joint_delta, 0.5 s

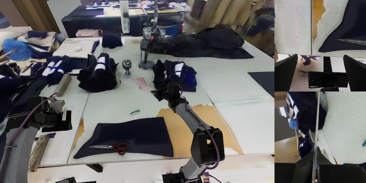R joints 5 97 77 -6 -15 81, 500 -191 251, 85 33 -42, -38 -18 -91, 2. L joints 11 77 89 -74 4 10, 269 354 251, 47 1 -88, 0 -100 -1, 84. Camera -48 -41 853, 68 -5 -73, -8 -100 -1

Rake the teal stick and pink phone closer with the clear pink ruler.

R530727720526634582498 L500500500500500500501
